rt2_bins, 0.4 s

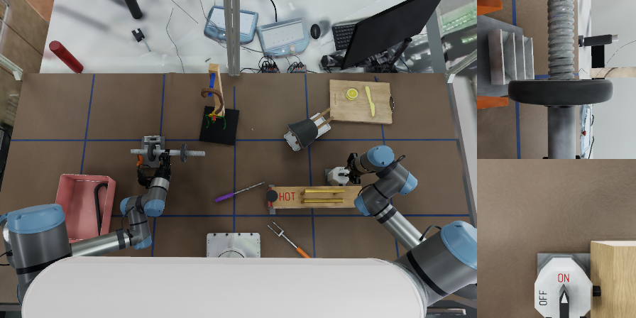R 387 -527 184, 0 1 -100, -100 0 0, 30. L 492 311 143, 89 -3 -45, 45 -1 89, 25. Camera 146 -32 1460, 23 0 -97, -1 -100 0

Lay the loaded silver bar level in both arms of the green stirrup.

0 128 128 128 128 128 128 167 138 57 126 128 112 117 253
